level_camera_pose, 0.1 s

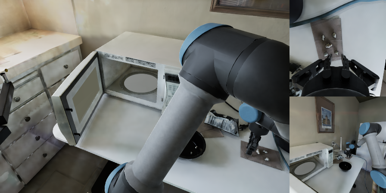R 479 690 530, -4 99 -13, -51 -13 -85, 34. Camera 728, 0 60 80, 100 -1 0
R620673382496599487449487415034

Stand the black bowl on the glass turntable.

R615662383497599487449487415034
